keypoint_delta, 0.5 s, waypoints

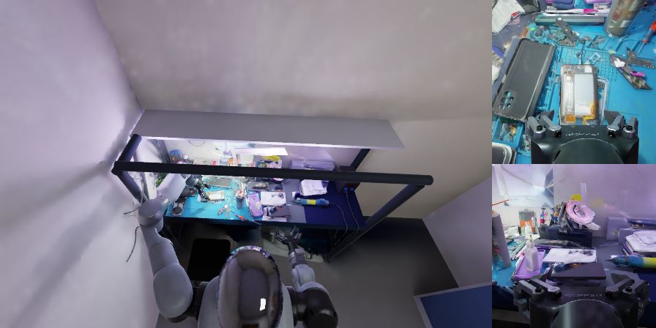R 254 1130 469, -10 29 95, 99 0 10, 102. L -225 1196 715, 42 91 6, 12 0 -99, 83. Camera 1239, 2 77 64, 100 -2 0

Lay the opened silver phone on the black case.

L501528497498501507499501498
